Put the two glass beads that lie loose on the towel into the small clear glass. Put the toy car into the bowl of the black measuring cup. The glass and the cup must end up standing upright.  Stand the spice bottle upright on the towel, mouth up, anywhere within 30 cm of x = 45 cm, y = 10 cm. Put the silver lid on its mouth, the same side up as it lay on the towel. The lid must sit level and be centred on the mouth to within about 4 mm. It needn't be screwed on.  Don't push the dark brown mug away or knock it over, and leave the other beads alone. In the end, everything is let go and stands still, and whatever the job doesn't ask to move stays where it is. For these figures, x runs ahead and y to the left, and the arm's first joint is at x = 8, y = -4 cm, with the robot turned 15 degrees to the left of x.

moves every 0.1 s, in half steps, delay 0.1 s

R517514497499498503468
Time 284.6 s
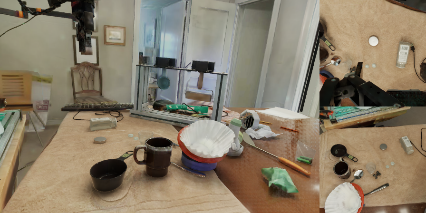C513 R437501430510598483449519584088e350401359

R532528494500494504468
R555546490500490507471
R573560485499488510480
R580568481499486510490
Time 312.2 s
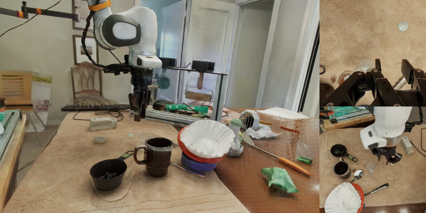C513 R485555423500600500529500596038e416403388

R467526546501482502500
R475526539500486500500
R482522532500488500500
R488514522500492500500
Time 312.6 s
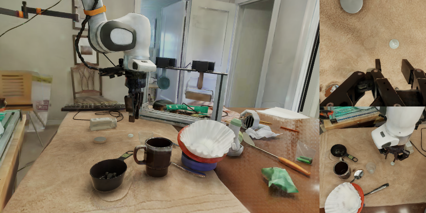C513 R480559429500600499521501598038e417404391

R493512519
R495510515503496501500
R496512517
R496514517503496501500
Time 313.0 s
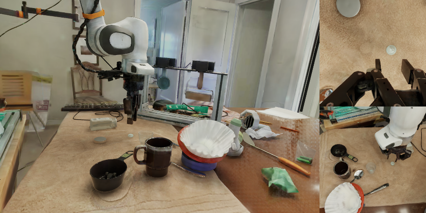C513 R479561431500600499519501598038e419405393

R496514517500494500500
R498514515
R499508514
R504504510
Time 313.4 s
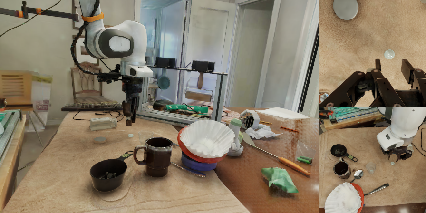C513 R477563433500600499516501599038e420406394

R507500507
R506498506
R506496506
R505496504
R505496504
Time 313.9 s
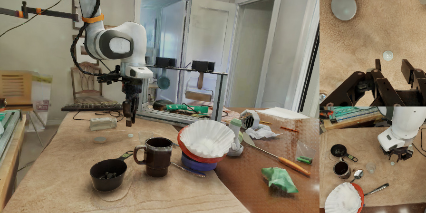C513 R478564433500600499516501599038e421407394

R502498503
hold
hold
hold
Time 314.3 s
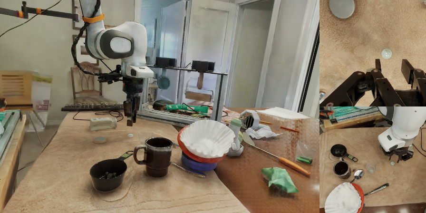C513 R478563434500600500516500599038e421407395

hold
R497522499
R497544499
R499562498
R503572501
R506562501
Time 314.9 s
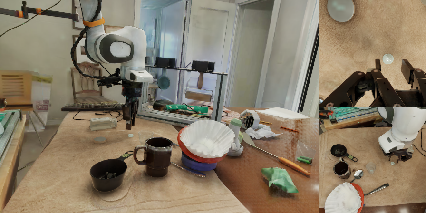C513 R477569434499600499516501599038e424410396

R509550499
R512528500
R512514500
R509504499
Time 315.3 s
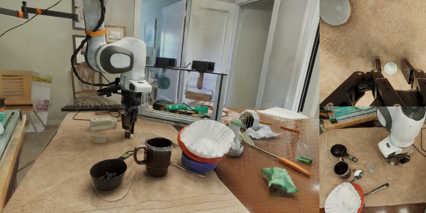C513 R477576434498600499516501599038e429414399

R508500498
R507500496
R507500496
R505500497502500499462
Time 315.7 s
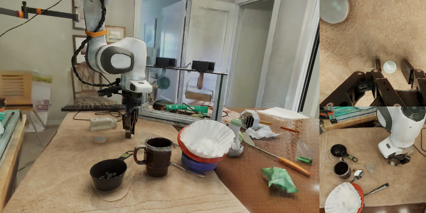C513 R477575434499600499516501599038e429414399

R502502499502500499462
R499500498502500499465
R498502497500500500474
R497502495501500502481
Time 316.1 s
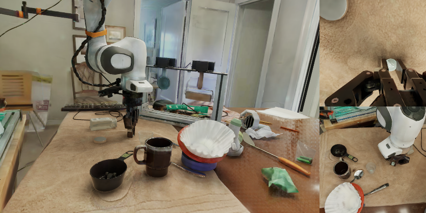C513 R478575434500600500516500599020e428414399

R497502495501500502481
R497482495501500502481
R497460495
R502420487
R504382479
R514360454
R518352430
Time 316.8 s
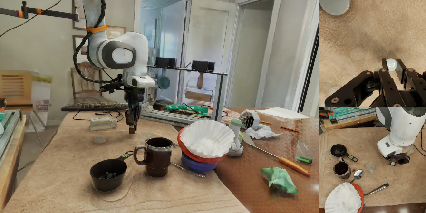C513 R481569433501600500517500599020e426411396

R522376414
R521404407
R518430414
R516460422500494504490
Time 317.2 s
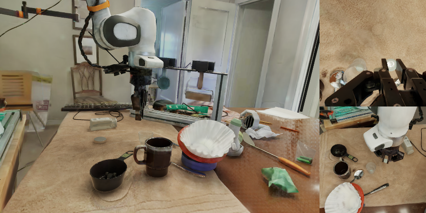C513 R487553420501600500518500598020e416402386

R513482433500494504490
R511494446
R509498457
R508498467
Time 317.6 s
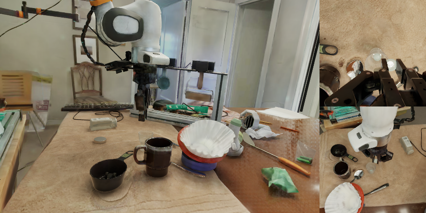C513 R491552410501600499517501599020e415401383

R504506479
R503510489
R502514496
R504514500
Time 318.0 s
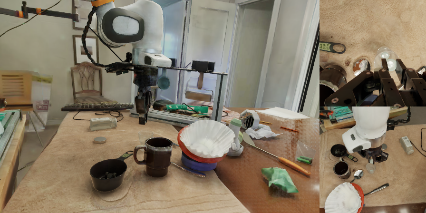C513 R490553407500600499517502599020e417402382

R509514499
R511514498
R512508500
R512504500
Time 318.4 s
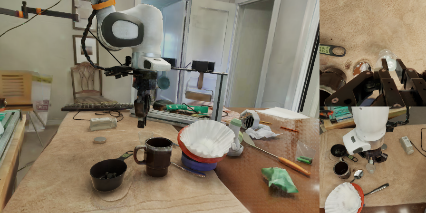C513 R490556407499600499517502599020e418403383

R513498502
R514496503
R512494504
R511494503
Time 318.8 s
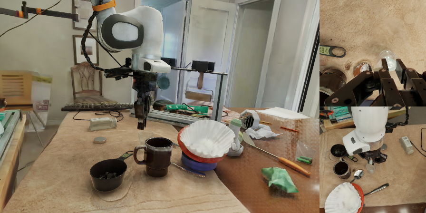C513 R490557406499600499517502599020e419403383

R508494502
R506496501
hold
R498500504
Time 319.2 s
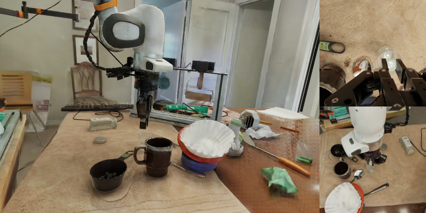C513 R492556406500600500515500599020e419403383

R496500505
R497500502
hold
hold
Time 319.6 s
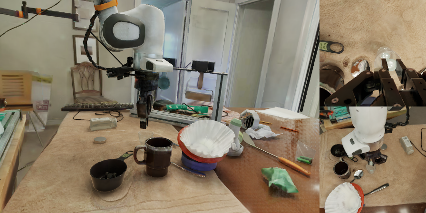C513 R492556407500600500515500599020e420404383

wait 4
R498512501
R498524501
R500528500
R503530501
R507520503
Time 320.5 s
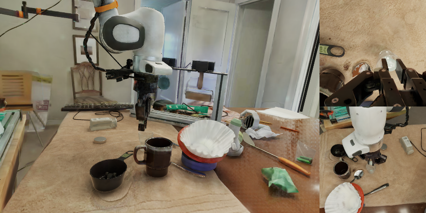C513 R490559406498600500515501599020e421404383

R509512504
R511506503
R511502503501502494490
R509502504501502494514
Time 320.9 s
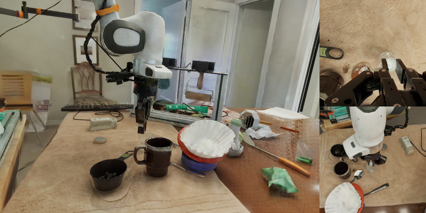C513 R490560407497600500515501599020e422405384

R506502501500502496507
R503502501501502497507
hold
R497484499498500501500
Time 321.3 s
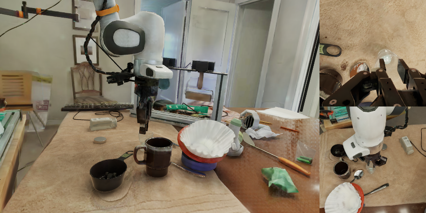C513 R492560407499600500515500599026e423405384

R494468499498496504500
R482452513497486514539
R469438526495476526539
R453442545496470531537
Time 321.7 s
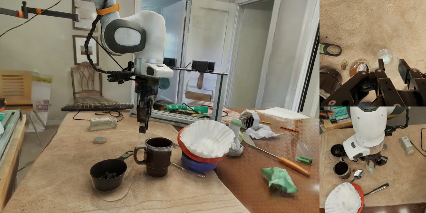C513 R491559408497600499513501599034e422405384

R442452562496468531528
R439468561498472527519
R432482565497472525510
R430492566497472525500
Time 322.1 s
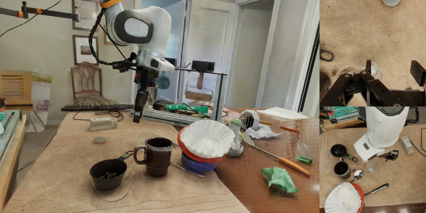C513 R483553417482598496498504600066e419404385

R433498567496474528500
R434502571496474528500
R435506573497472530500
R438508571497472530500
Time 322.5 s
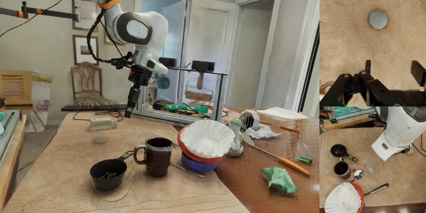C513 R473554427472596491486505599066e420405389

R439510573497472530500
R437510574496472531500
R441508572497474530500
R443508568496474528500
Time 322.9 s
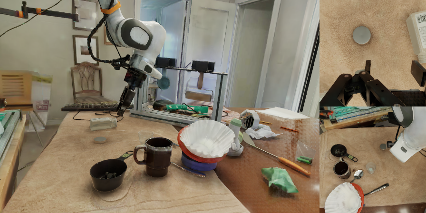C513 R463556438462591485473505596066e424409394

R451506561497476525500
R459504551498480523500
R465500543498482520500
R472498534499486517500
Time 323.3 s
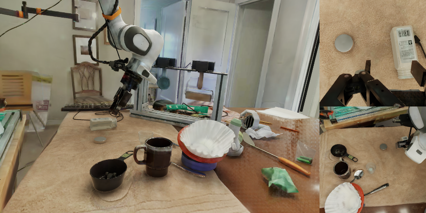C513 R456557446455587480464503593066e427413399

R480496521498488513500
R483494518498490513500
R485494514497490511500
R484492517497492511500
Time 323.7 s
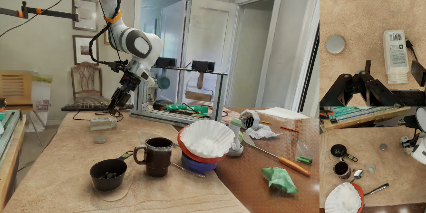C513 R454558449452585478460502592066e429415401

R484494517497492511500
R483494518499490510500
R482494516499490510500
R486492511498492508500
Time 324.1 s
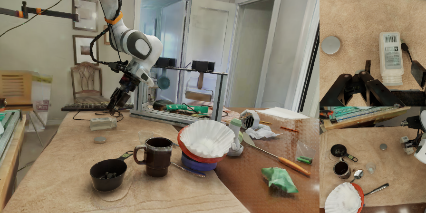C513 R452559451450584476458501591066e430417402

R490490506498494508500
R495490503499496506500
R497490502499496506500
R496490500499496506500
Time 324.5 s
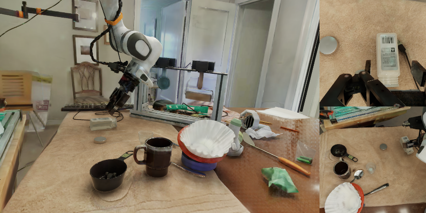C513 R451559452450583476457501590066e431417403

R496490500499496506500
R496492500
R498494501
hold
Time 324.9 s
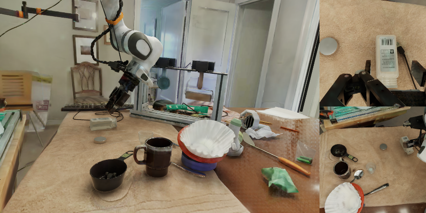C513 R451558452449582475456500590066e431418403

hold
hold
hold
hold
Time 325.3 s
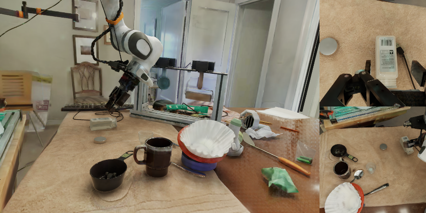C513 R451557452448582474455500589066e431418404

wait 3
R494516499
R490532495
R483558492
R479578489
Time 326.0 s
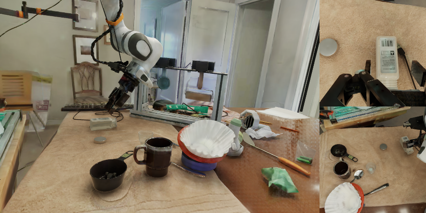C513 R450560451447581474455500589066e432419405

R482576490
R485566491
R492546491
R496532493501498494500
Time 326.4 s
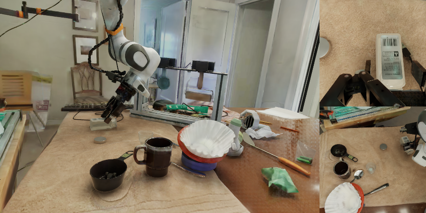C513 R447569450446580474456500590066e434423407

R500520496501498494500
R501512494501498494500
R502508496503498493500
R504508495503498493500
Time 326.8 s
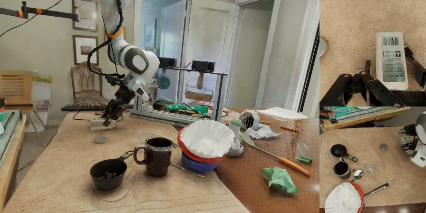C513 R446571450446580474456500590066e435424407

R504506495501498494500
R501506494501498494500
R500504493501498494460
R500502493500498496460
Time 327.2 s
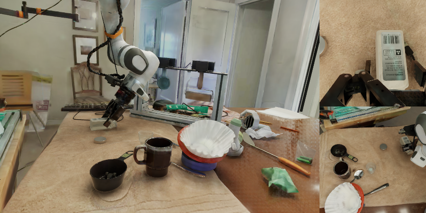C513 R447572450447581475456499590063e435424407

R501498494501498497460
R501494497499498498460
R502492499499500498460
R500492500499500498460
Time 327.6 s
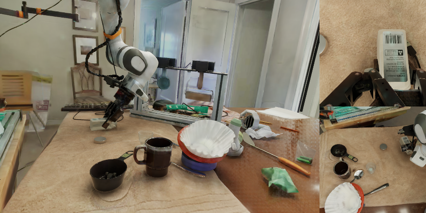C513 R447573450448582474455500589044e435424407

R500474500502500499460
R500458500
R501456502513488499490
R499460503526478500490
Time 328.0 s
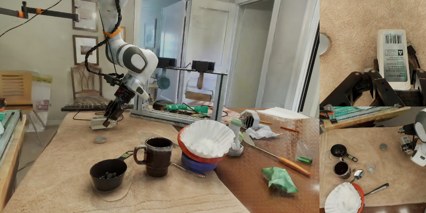C513 R448570450450583475454499589044e433422406

R499466503535470500490
R500474500540468501490
R504476500540468501490
R507476500543468502490
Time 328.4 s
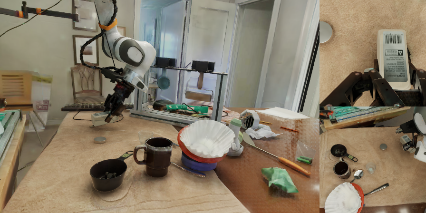C513 R449566450455587481440486578044e431417402

R510474505543466502490
R511470507543466502490
R513468510543468502490
R516468514546468502490
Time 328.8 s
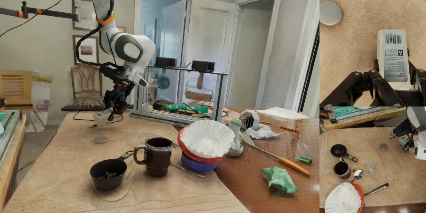C513 R451564450458590489428474564044e429413397

R521468515546468502490
R524468516546466502490
R528466518545466501490
R530466519545466501490
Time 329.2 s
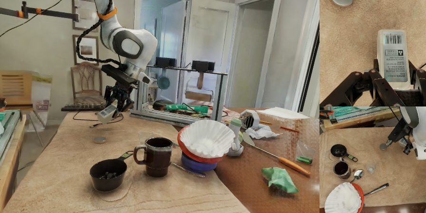C513 R454560451459591501418463543044e428411391

R534464521545468501490
R537462522547468499490
R538464524547468499490
R537464526547468499490
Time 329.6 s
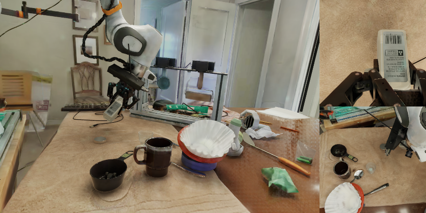C513 R459556452458590513411457517044e429410385

R537466526548466501490
R537466529548466501490
R536468532549466503490
R534470533550466505490
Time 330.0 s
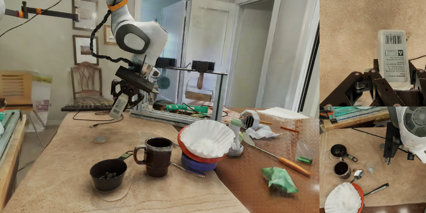C513 R463552452458588522409459492044e430410380

R534472536551466506490
R535474537551466506490
R535474537552466508490
R537474538552466508490
